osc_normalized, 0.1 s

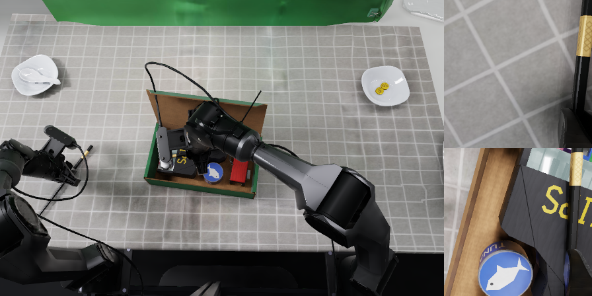R 269 87 104, 12 20 -97, 97 19 16, 16. L 231 418 19, 15 -9 -98, -49 -87 0, 6. Camera 2 2 856, 34 2 -94, 2 -100 -2

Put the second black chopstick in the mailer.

[0.000, 0.000, 0.000, 0.000, 0.000, 0.000, 0.68, -0.001, -0.005, -0.007, 0.000, 0.000, 0.000, 1.00]
